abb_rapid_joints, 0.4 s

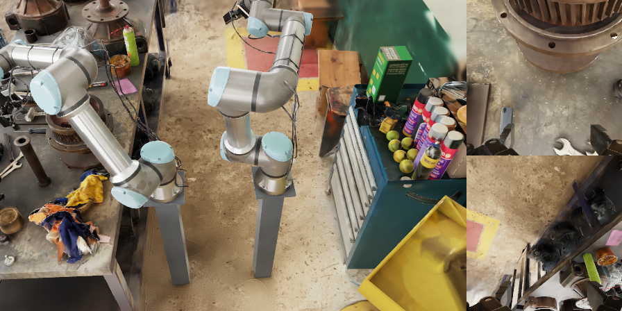R joints 72 -110 109 -123 -60 -35, 518 -108 435, 61 33 -72, -45 89 2, 88. L joints 147 -59 73 -87 -101 -28, 265 782 165, 0 -33 -94, -100 6 -2, 88. Camera -1021 39 1317, 67 -6 -74, -9 -100 1
T_ROB_R: MoveAbsJ [72.3,-109.7,109.3,-122.9,-60.4,-35.0], vmax, fine, tool0;
T_ROB_R: g_MoveTo 87.6;
T_ROB_L: MoveAbsJ [147.2,-59.5,73.4,-87.3,-100.7,-27.6], vmax, fine, tool0;
T_ROB_L: g_MoveTo 87.5;

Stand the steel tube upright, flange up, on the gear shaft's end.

T_ROB_L: MoveAbsJ [153.2,-81.8,89.3,-92.0,-93.4,-25.1], vmax, fine, tool0;
T_ROB_L: g_MoveTo 87.6;
